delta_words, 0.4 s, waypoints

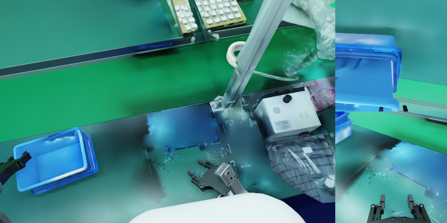R 97 799 180, -67 41 62, 68 0 73, 44. L -439 697 187, -11 72 69, -94 16 -31, 38. Camera 833, 0 90 44, 100 0 0

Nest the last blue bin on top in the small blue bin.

R up 12 tipaway 0 open 1 L up 17 near 3 tipaway 0 open 2
